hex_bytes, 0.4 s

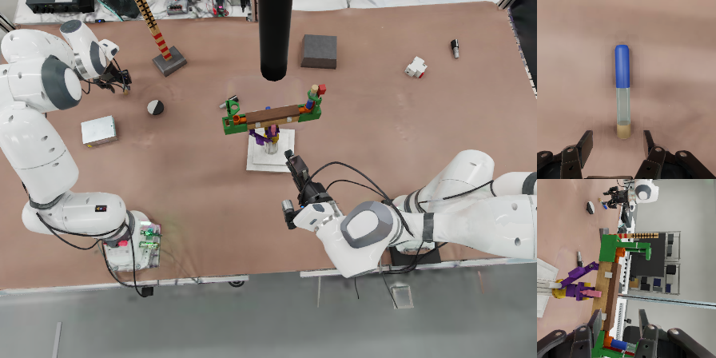R 58 779 295, -41 25 88, -15 -97 20, 44. L -641 1126 749, -1 100 0, 97 2 25, 58. Camera 1164, 0 96 29, 100 0 0

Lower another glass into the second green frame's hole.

8008008008008008007978027FF8A98008008004DA
